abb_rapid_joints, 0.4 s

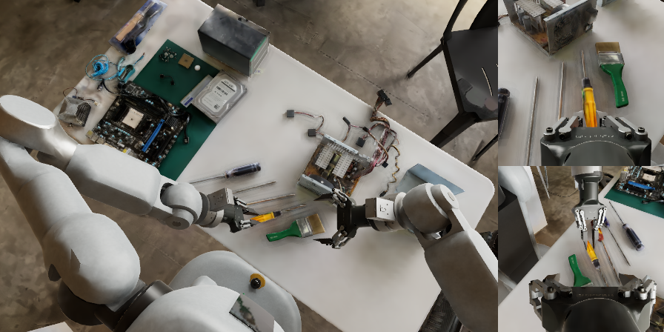R joints 7 47 -63 98 29 -10 -65, 334 -15 152, -34 54 -77, 85 53 0, 95. L joints 23 -16 73 -128 -69 15 -22, 270 110 29, 36 -49 -80, -67 -72 14, 22. Camera 139 45 1148, 21 15 -97, 58 -81 0
T_ROB_R: MoveAbsJ [7.3,47.2,-63.4,98.1,29.3,-9.5,-65.4], vmax, fine, tool0;
T_ROB_R: g_MoveTo 94.8;
T_ROB_L: MoveAbsJ [23.4,-16.3,72.9,-127.7,-69.1,15.0,-21.6], vmax, fine, tool0;
T_ROB_L: g_MoveTo 21.7;

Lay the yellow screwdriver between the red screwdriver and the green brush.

T_ROB_R: g_MoveTo 94.6;
T_ROB_L: MoveAbsJ [24.1,-17.2,73.4,-126.5,-68.6,14.2,-21.6], vmax, fine, tool0;
T_ROB_L: g_MoveTo 0.0;
